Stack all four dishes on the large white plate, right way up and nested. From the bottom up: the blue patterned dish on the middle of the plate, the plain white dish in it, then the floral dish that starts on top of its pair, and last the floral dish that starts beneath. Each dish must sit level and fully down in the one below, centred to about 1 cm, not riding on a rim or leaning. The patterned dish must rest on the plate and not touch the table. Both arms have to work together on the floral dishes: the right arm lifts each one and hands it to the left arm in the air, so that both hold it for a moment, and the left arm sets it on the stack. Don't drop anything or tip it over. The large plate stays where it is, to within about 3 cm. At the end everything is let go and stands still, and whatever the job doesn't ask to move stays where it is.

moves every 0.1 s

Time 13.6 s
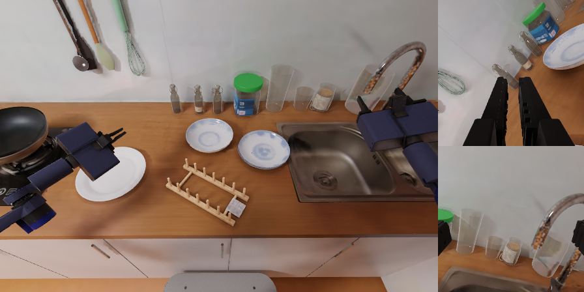C547 R605579372498489599596471499083e630647239 L423616373557511581552571453007e332616243 E500547

L532523520503519529500
L531521522503519529500
L530519523503519529500
L530516524504519529500
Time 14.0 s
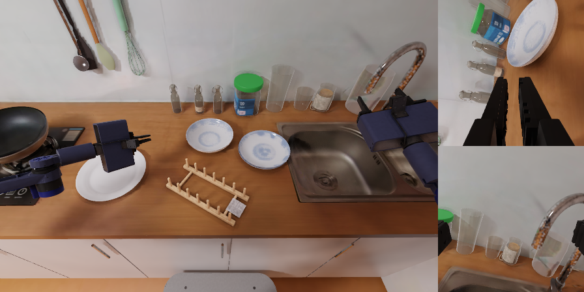C547 R605580371498489599596471498083e630647239 L438630380568538562503584446007e327584276 E500547

L531515524504519529500
L531515523503519528500
L531513522503518526500
L532518521503515521500
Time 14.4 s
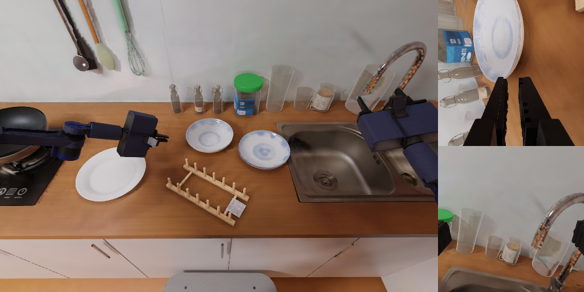C547 R605580371498489599596471498083e630647239 L451639389563562546456578455007e346552305 E500547

L533523520502512517500
L528527517501507510500
L526524515501503504500
L518519510
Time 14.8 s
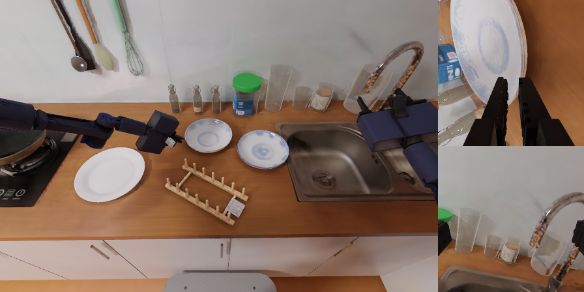C547 R605580371498489599596471498083e630647239 L461649396558570542443572460007e365548316 E500547

L512514506
L505507501
L502502500
hold
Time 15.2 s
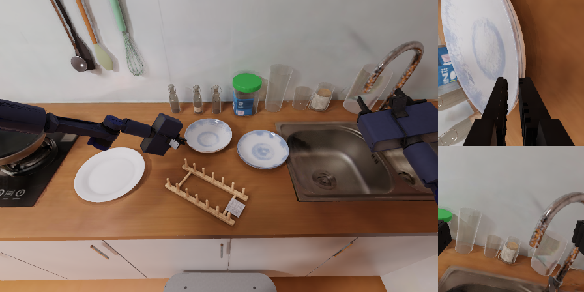C547 R605580371498489599596471498083e630647239 L463652397558570541443571460007e368551317 E500547

hold
L500504501
L501507502
L503509503
L504508503
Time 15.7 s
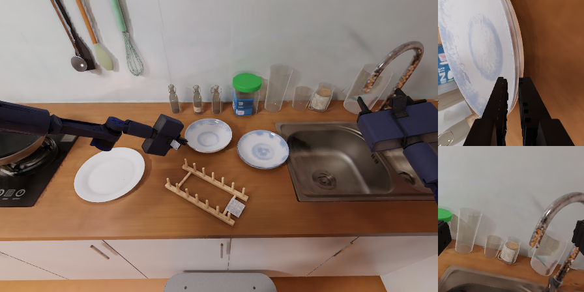C547 R605580371498489599596471498083e630647239 L464655398558570542443571459007e369553318 E500547

L503505502
hold
hold
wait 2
L501501501499501499500
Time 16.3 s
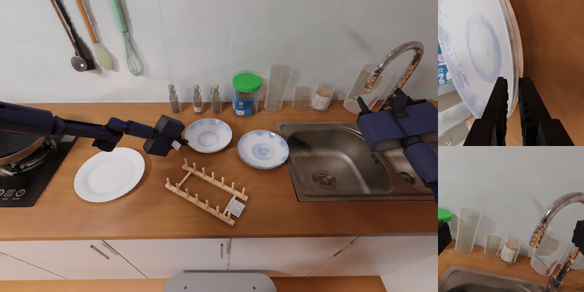C547 R605580371498489599596471498083e630647239 L464656399558570541443571459007e370555318 E500547

L503503502
L504504502
L505504502
L504504502
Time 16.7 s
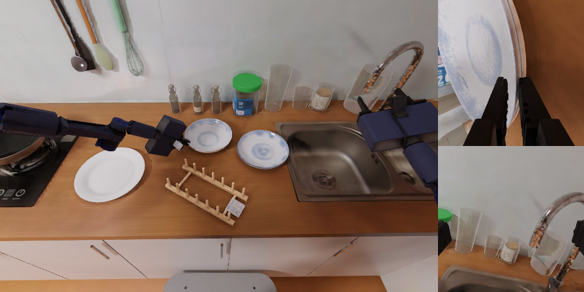C547 R605580371498489599596471498083e630647239 L466657400559570541443571459007e372556318 E500547

L503505502
L502502501
hold
L500501500500500500493
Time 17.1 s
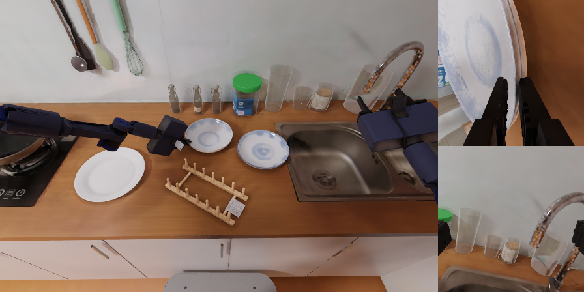C547 R605580371498489599596471498083e630647239 L467657400559570541444572459005e373557319 E500547

L500500500500500500493
hold
hold
hold
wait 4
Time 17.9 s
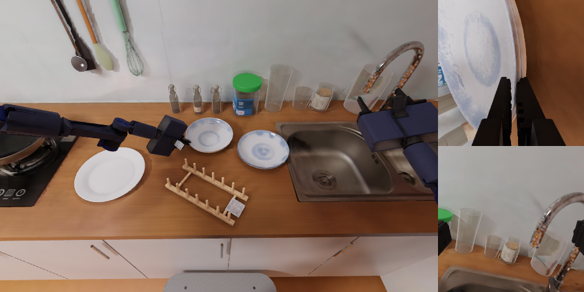C547 R605580371498489599596471498083e630647239 L467657401559570541444572458003e373557319 E500547

L500494500
L500487500
L500483501
L500483501
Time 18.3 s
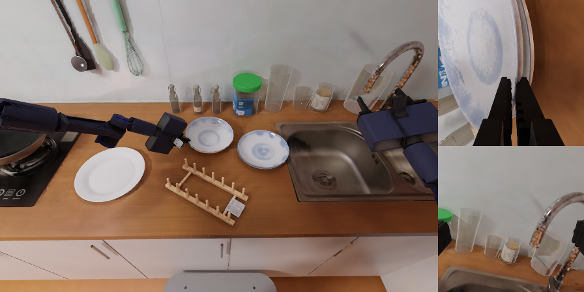C547 R605580371498489599596471498083e630647239 L467653400559570540442571460003e373553319 E500547

L500489501
L499496501
hold
hold
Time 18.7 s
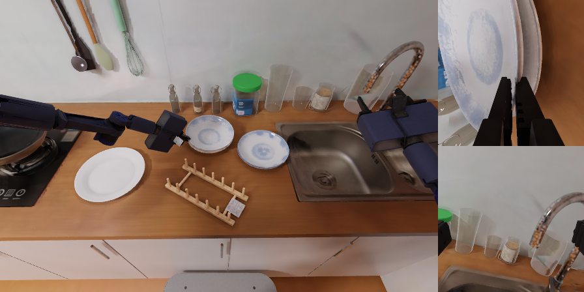C547 R605580371498489599596471498083e630647239 L467652400559570540442571460003e373551319 E500547

hold
L500494500
L500488500
L494476498
L488468495
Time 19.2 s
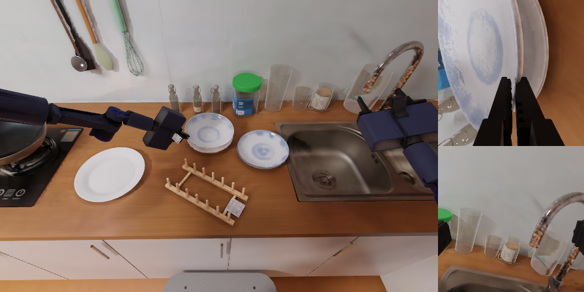C547 R605580371498489599596471498083e630647239 L466645398559570540442571460003e371545317 E500547

L475471491
L465479485500499499498
L456489481499498498498
L452496478
